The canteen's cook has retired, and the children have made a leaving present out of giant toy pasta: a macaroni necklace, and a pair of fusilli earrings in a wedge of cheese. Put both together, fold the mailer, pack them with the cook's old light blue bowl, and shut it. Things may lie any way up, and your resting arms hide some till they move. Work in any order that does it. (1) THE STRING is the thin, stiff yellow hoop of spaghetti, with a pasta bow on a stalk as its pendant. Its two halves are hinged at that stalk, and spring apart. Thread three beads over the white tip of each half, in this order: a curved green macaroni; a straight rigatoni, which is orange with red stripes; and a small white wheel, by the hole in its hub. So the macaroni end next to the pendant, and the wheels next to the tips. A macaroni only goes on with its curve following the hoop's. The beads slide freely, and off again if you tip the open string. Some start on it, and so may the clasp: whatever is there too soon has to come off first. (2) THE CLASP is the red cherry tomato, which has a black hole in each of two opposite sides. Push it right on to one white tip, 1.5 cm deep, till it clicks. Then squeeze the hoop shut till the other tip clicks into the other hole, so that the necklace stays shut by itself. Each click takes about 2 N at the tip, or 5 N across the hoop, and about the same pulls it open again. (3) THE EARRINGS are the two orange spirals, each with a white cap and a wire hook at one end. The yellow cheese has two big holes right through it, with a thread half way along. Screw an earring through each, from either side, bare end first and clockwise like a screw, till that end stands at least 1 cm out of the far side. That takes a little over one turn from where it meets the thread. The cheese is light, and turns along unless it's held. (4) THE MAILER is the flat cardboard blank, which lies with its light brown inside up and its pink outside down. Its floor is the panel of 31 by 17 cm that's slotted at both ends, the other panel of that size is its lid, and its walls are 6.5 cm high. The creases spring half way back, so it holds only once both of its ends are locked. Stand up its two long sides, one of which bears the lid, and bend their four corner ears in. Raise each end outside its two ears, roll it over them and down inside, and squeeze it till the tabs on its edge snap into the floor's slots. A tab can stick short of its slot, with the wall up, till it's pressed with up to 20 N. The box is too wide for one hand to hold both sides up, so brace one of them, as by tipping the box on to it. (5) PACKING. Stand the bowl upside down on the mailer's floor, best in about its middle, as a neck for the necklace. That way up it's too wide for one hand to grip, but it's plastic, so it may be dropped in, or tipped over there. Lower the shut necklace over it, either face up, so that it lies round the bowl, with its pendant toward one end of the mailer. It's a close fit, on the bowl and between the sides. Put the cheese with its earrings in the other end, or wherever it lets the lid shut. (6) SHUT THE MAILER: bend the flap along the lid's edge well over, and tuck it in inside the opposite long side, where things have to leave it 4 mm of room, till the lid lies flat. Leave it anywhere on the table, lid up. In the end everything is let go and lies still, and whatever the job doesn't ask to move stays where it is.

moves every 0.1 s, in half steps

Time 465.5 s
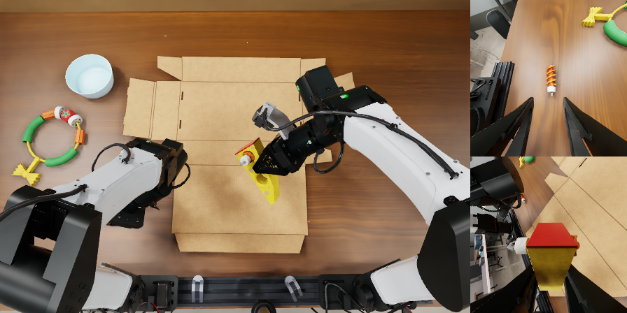C572 R512663297434572479546561564032 L431682275433572481495522597044

hold
hold
L489522497500500502500
L480538495501500506500
L477542489500502508500
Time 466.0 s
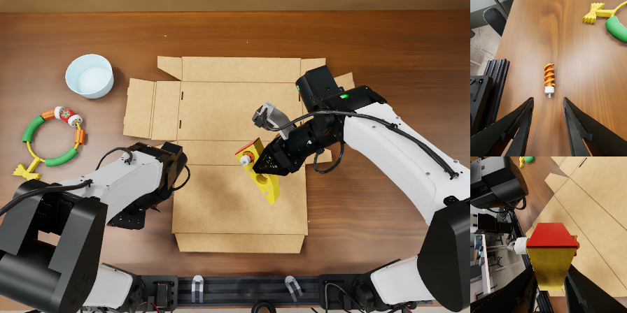C572 R512663297434572479546561564032 L430687275432571482495520598044

L482524492498502507500
L482516494495502503500
L483518498494502501500
L484520496490502502500
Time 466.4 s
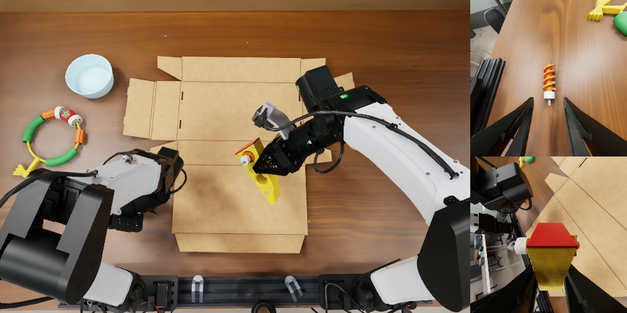C572 R512663297434572479546561564032 L427691274431570481494520598044

L486516493488504503500
L488514495490504502500
L489512497492504500500
L489512499492502500500
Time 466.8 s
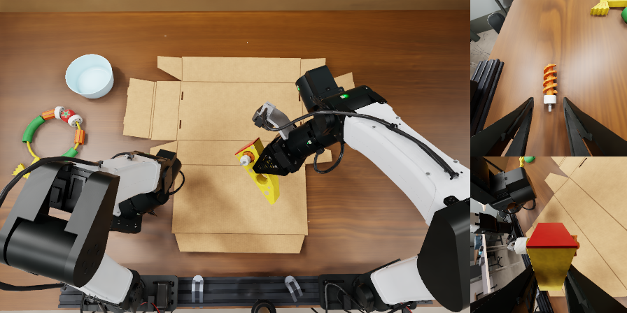C572 R512663297434572479546561564032 L426693273430568480494522597044

L489512497492502500500
L493508498494504499500
L496504499494504499500
hold
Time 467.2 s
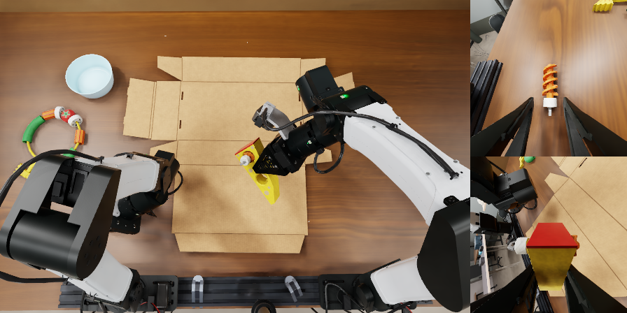C572 R512663297434572479546561564032 L425695273430568478494524597044

hold
hold
hold
hold
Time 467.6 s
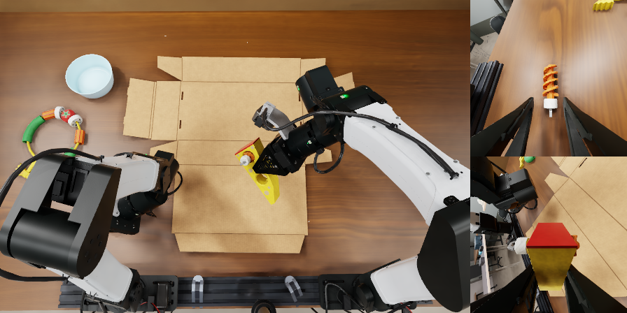C572 R512663297434572479546561564032 L424695273430568478495526596044

hold
hold
R499494515502512510490 L500498502502500500465
R498490527503522520490 L500498502502500500465
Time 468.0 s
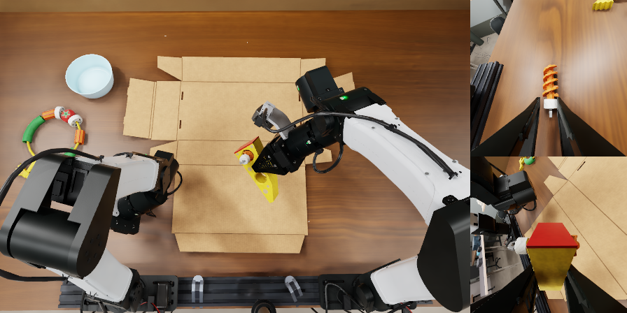C572 R512665298432571482546560565032 L424695273430567478495527596021

R499486529498528525490 L505470505503500497484
R500476527496530528490 L510440506502500493493
R497470519496526526490 L514432513508500492493
R497470519495528530490 L536444528515502476493
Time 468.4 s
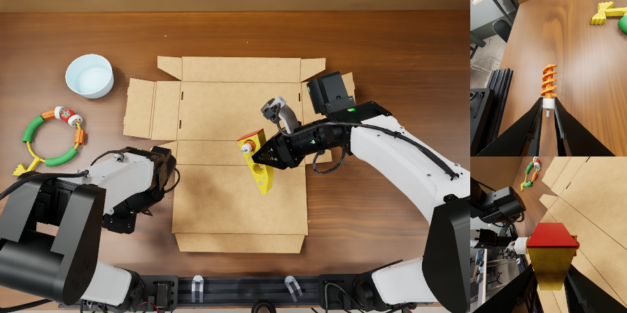C572 R512666303424565492548564560032 L424688272430567477496528596017

R498474525496532532490 L552458526513504462490
R500480527494536534490 L567466529513506452490
R500484527490536535490 L575472527509510446490
R502488524484536535490 L580476524507512445490
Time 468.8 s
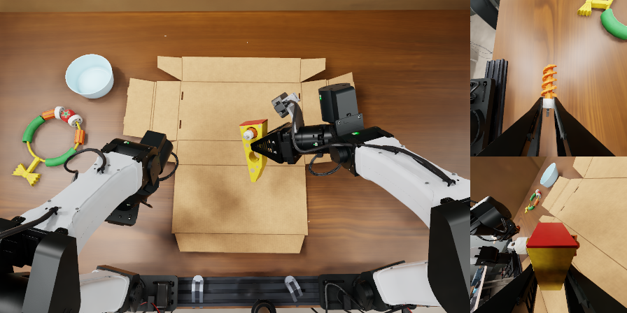C572 R511667311413548512546568557032 L432681278445582485502520598017

R504494524482536535490 L582474523507512443490
R504504524480536536490 L584472525508512442490
R506520525476534535490 L584472525508512442490
R508540525469534532490 L584470523508514442490
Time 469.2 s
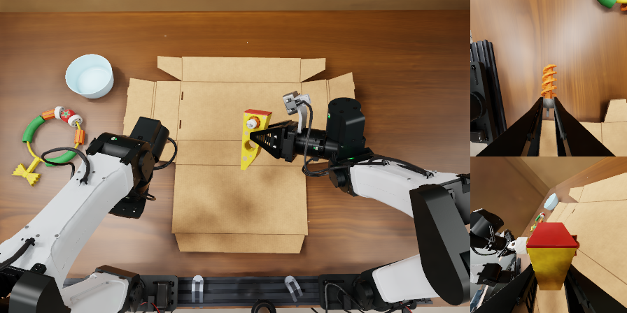C572 R510666316408529528540574554032 L442677282467594492512513598017

R510546531471536532490 L584468523508514442490
R510536524472530521490 L584464523510512440490
R510526516472520511490 L584462525510512440490
R507506513483514506490 L585460527512512439490
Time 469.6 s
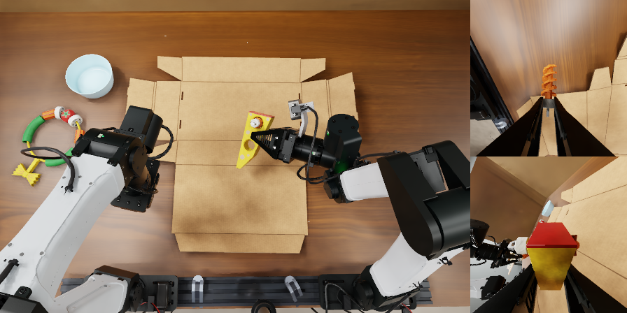C572 R511672318409523535537584541032 L453674286492600496520505598017

R503496514495510503490 L587460528512512439490
R503498512496508501490 L587456528514512439490
R504498509498506500490 L587454528514512439490
R504498507 L587450528514512439490
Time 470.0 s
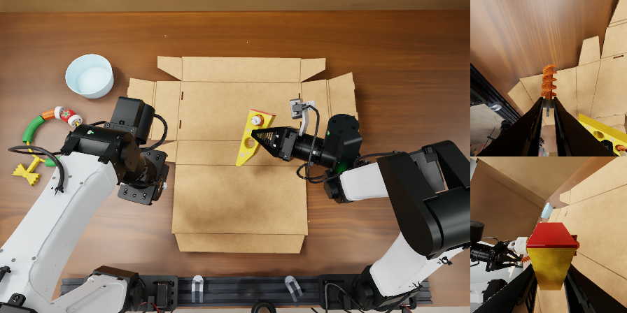C572 R512671319410523537537585538032 L463670289517599501525495597017

R501498506 L590446529515512437490
R499498504 L590444529515512437490
L589444526513512437490
L588442524513512437490
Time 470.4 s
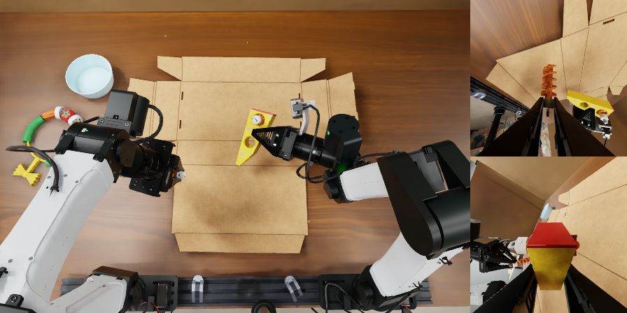C572 R512672319410523538537585537032 L473666294542591506526482595017

L586442524511512437490
L586442522509514438490
L585444518508514438490
L582444517507514436490
